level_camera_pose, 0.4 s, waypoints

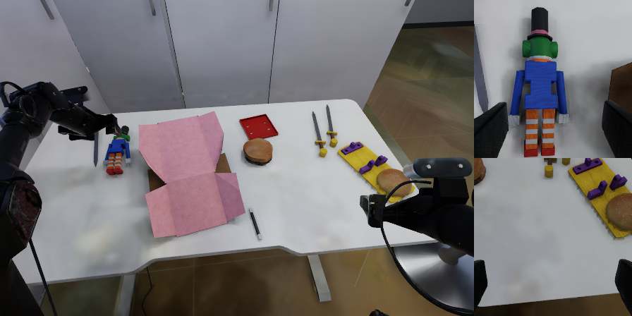R 289 393 235, 0 71 70, 100 -1 1, 99. L -376 478 506, 7 88 48, 98 -14 11, 73. Camera 607, 0 76 65, 100 0 0
R572598309500571570600499501099 L406620377507588548598486511073

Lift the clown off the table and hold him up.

R571598309499570571600500502100 L401630384509587548598483512072
